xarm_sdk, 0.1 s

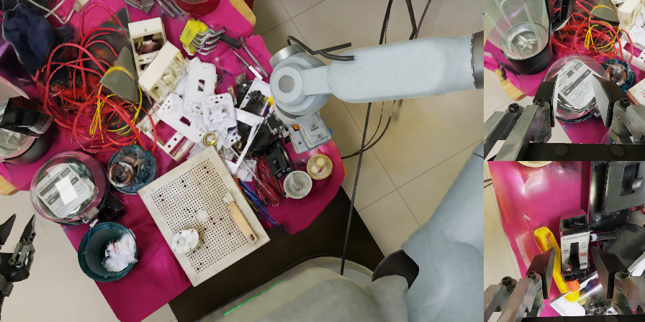R 338 -250 59, 0 0 -100, 10 100 0, 40. L 395 266 242, 65 -40 -64, -53 -85 0, 33. Camera 194 -57 1060, 12 -7 -99, -50 -87 0
right.set_servo_cartesian([337.5, -249.7, 59.3, -179.8, -0.1, 174.4])
right.set_gripper_position(334)
left.set_servo_cartesian([394.7, 266.2, 242.3, 180.0, -49.9, -31.9])
left.set_gripper_position(276)

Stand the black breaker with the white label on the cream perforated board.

right.set_servo_cartesian([337.4, -248.9, 59.0, -179.8, -0.1, 174.4])
right.set_gripper_position(297)
left.set_servo_cartesian([394.7, 266.2, 242.3, 180.0, -49.9, -32.0])
left.set_gripper_position(279)
